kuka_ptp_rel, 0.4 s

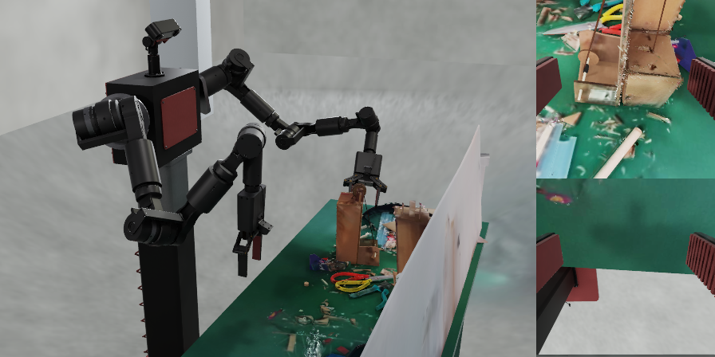R joints -70 61 125 -110 44 143 15, 433 -435 212, -4 -1 -100, -1 -100 1, 86. L joints 38 81 -111 -52 -61 89 66, 602 215 158, 8 -82 -56, -98 -17 11, 86. Camera 932 -1678 948, -32 88 -34, 94 34 0

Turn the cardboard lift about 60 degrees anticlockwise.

L: PTP_REL {A1 -0.93, A2 0.57, A3 -0.80, A4 4.05, A5 -0.72, A6 -3.26, A7 7.69}
